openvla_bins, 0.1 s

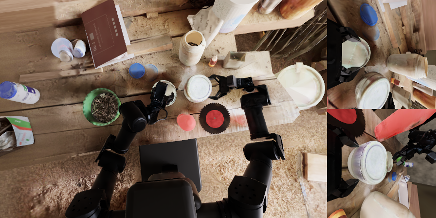R 248 -116 913, -85 8 52, -5 -100 7, 96. L 5 -98 876, 27 -57 77, 93 35 -6, 80. Camera 940, -4 -7 -100

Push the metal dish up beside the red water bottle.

128 128 128 128 128 128 232 129 129 128 128 129 128 191
